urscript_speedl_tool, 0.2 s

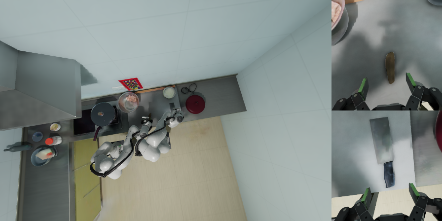R 129 1345 156, -3 98 21, 99 0 15, 88. L -254 1374 119, -3 80 59, 100 0 5, 88. Camera 1507, 0 99 17, 100 0 0

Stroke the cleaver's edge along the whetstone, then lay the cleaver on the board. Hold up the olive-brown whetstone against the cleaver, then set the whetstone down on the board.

speedl(in_tool([0.001, -0.004, 0.001, 0.01, -0.01, 0.01]), a=5) # right
rq_move(1) # right
speedl(in_tool([-0.025, 0.032, 0.029, -0.01, -0.02, 0.00]), a=5) # left
rq_move(0) # left
